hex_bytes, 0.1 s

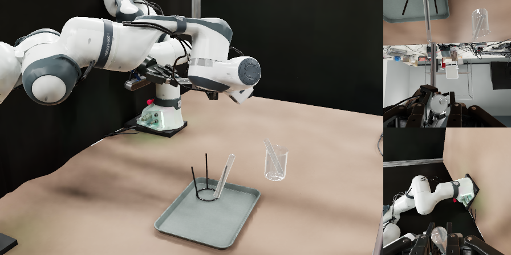R 47 381 1327, -28 33 90, 0 94 -34, 20. L -49 401 1379, 83 31 -47, 50 -2 87, 31. Camera 767, 0 38 92, 100 0 0

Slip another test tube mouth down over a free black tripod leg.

8008037F9800800800FFF800800800800800800796
